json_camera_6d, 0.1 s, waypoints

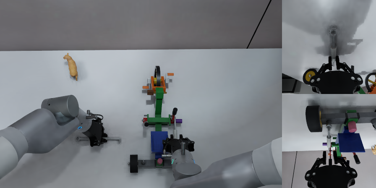R 107 135 988, 1 -25 97, -100 1 1, 20. L -124 144 1081, 33 42 84, 0 -89 45, 11. Camera 1052, 0 -44 -90
{"right": {"position": [0.107, 0.135, 0.988], "rotation": [0.014, 0.967, 0.253, -1.000, 0.011, 0.012], "gripper": 0.020}, "left": {"position": [-0.124, 0.144, 1.081], "rotation": [-0.943, 0.146, 0.299, 0.004, -0.893, 0.449], "gripper": 0.011}}

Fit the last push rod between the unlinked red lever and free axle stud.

{"right": {"position": [0.107, 0.135, 0.988], "rotation": [0.013, 0.967, 0.253, -1.000, 0.010, 0.012], "gripper": 0.020}, "left": {"position": [-0.124, 0.134, 1.059], "rotation": [-0.939, 0.146, 0.312, 0.006, -0.900, 0.437], "gripper": 0.001}}
